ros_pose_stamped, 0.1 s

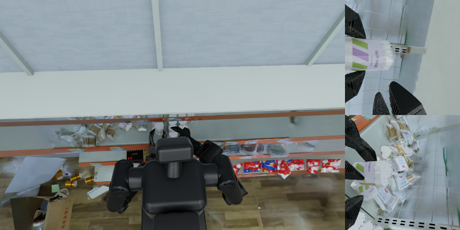R 346 30 148, 63 69 -35, 71 -70 -10, 78. L 382 71 115, 87 -23 44, -27 -96 4, 56. Camera -191 16 1289, 50 -3 -87, -5 -100 0
right_pose: {position: {x: 0.3458, y: 0.0299, z: 0.1482}, orientation: {x: -0.768, y: -0.291, z: -0.510, w: 0.258}}
right_gripper: {position: 0.0784}
left_pose: {position: {x: 0.3822, y: 0.0713, z: 0.1149}, orientation: {x: 0.524, y: -0.055, z: 0.840, w: 0.129}}
left_gripper: {position: 0.0557}

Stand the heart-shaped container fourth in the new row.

right_pose: {position: {x: 0.3637, y: 0.0440, z: 0.1492}, orientation: {x: -0.769, y: -0.288, z: -0.507, w: 0.261}}
right_gripper: {position: 0.0794}
left_gripper: {position: 0.0421}
